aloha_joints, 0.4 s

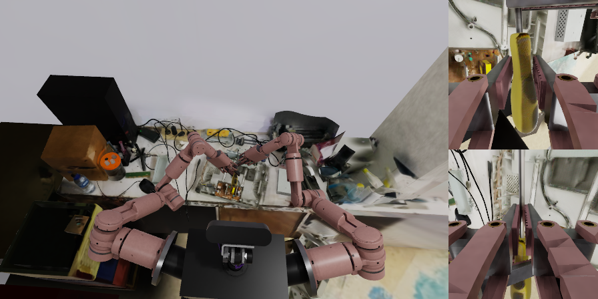R joints -39 104 107 -70 21 104 25, 476 -10 166, 7 57 -82, -8 -81 -58, 5. L joints -139 -111 109 -83 -36 101 -54, 418 1 161, -6 -57 -82, -8 -81 58, 21. Camera -154 25 1254, 55 3 -84, 6 -100 0
[-2.419, -1.935, 1.910, -1.441, -0.629, 1.756, -0.947, 0.26, -0.682, 1.817, 1.866, -1.221, 0.365, 1.807, 0.430, 0.06]

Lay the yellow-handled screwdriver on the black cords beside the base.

[-2.419, -1.935, 1.910, -1.441, -0.629, 1.756, -0.946, 0.00, -0.680, 1.816, 1.868, -1.223, 0.365, 1.812, 0.430, 0.32]
